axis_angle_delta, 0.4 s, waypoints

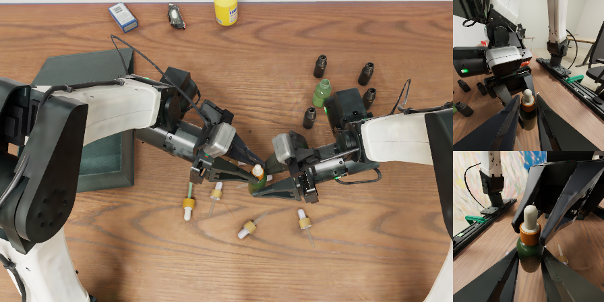R 248 -13 95, -22 94 -25, 97 23 -1, 31. L 251 -7 141, -32 -93 -18, -94 33 0, 25. Camera 6 -4 711, 44 7 -90, 5 -100 -5

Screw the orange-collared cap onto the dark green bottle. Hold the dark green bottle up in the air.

right gripper: 1.8
left position: 0.9 1.0 1.0; rotation: 0.46 -0.70 0.54 0.8; gripper: 5.3
